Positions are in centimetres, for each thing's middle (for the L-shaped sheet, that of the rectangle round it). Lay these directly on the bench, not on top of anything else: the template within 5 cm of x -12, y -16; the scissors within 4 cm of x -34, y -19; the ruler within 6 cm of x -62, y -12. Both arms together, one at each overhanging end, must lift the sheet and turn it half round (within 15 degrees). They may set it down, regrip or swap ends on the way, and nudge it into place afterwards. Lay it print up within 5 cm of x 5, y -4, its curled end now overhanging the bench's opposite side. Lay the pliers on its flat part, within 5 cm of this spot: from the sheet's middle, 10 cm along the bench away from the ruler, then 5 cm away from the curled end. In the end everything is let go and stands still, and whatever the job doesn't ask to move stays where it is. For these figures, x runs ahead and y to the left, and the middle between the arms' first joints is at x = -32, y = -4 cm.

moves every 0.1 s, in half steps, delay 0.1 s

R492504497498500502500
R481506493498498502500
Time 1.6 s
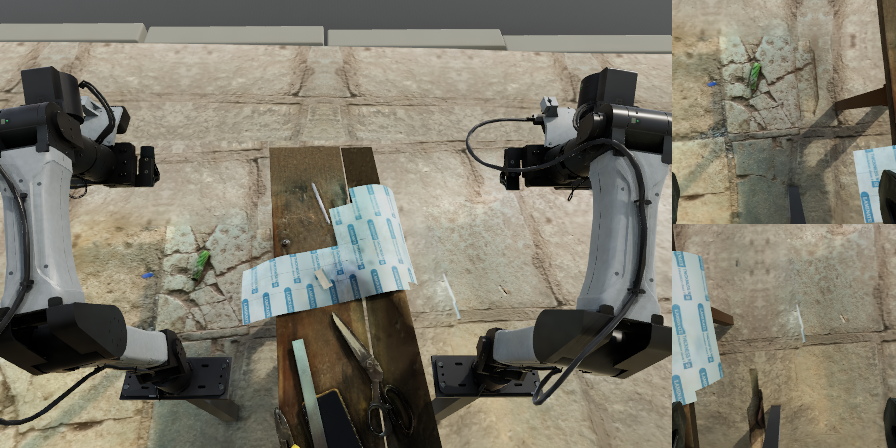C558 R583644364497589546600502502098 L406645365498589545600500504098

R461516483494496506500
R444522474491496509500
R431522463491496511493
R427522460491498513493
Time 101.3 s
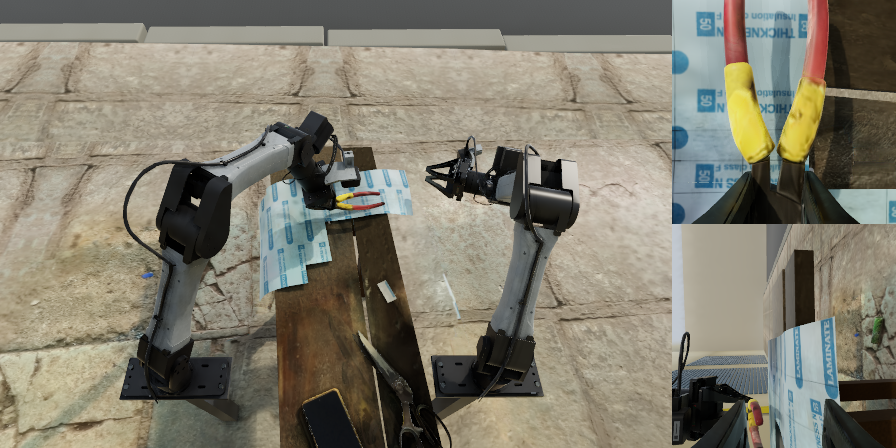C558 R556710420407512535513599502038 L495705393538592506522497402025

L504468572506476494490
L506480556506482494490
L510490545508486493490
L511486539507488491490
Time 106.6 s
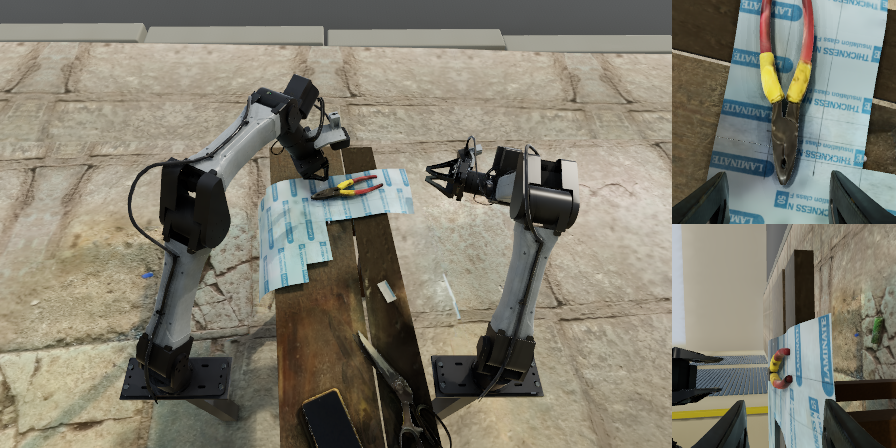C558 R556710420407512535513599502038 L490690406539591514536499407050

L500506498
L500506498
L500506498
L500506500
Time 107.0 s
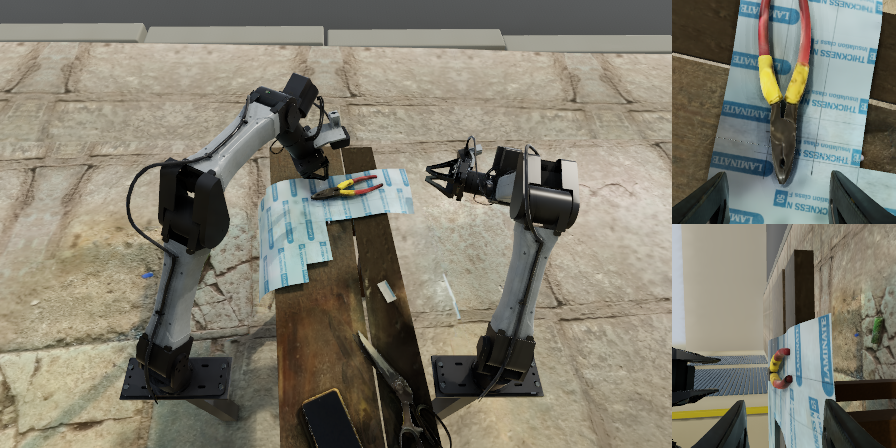C558 R556710420407512535513599502038 L490690405539591514536499407050

L500504500
L500504500
L500504500
L500504502
L500504502
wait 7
L500504500
L500506500
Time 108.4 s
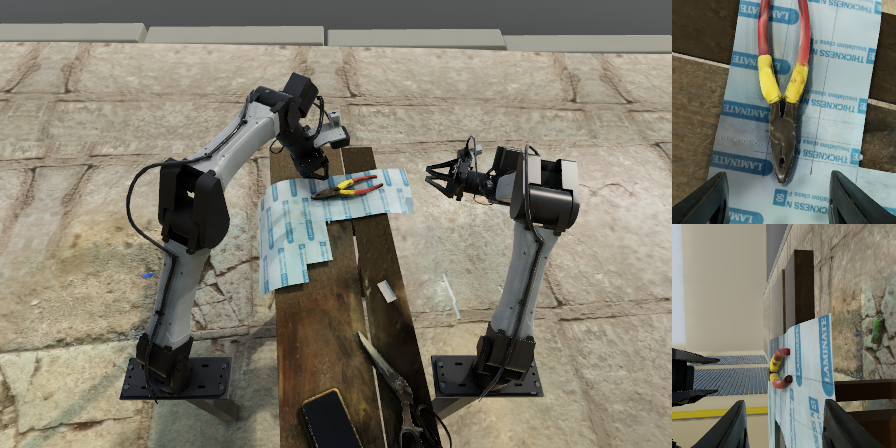C558 R556710420407512535513599502038 L490689405539591514536499407050

L500506500
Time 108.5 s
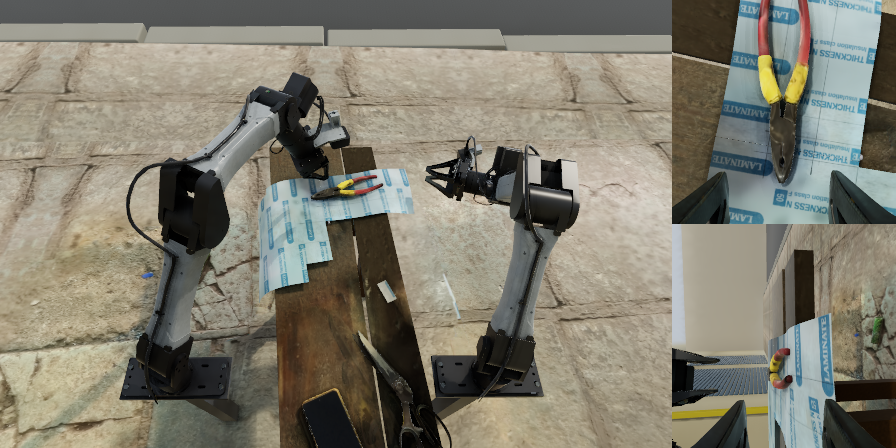C558 R556710420407512535513599502038 L490689405539591514536499407050

done
